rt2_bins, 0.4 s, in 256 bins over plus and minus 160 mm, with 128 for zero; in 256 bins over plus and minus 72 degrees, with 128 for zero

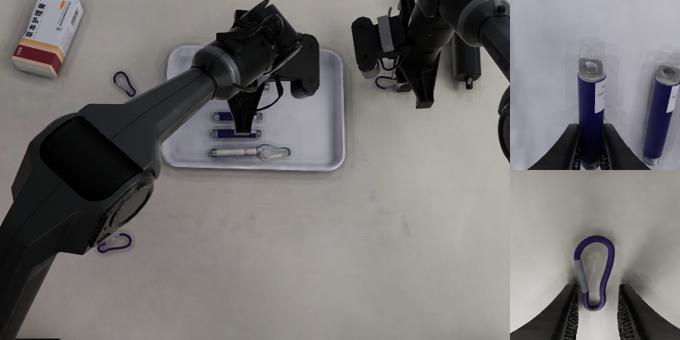R 435 -218 13, -2 0 -100, 100 8 -2, 24. L 403 29 40, 21 17 -96, -98 -1 -21, 11. Camera -6 11 856, 33 -1 -94, 1 -100 1

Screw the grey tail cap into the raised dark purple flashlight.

0 127 129 129 128 128 128 192 129 128 129 127 128 128 255
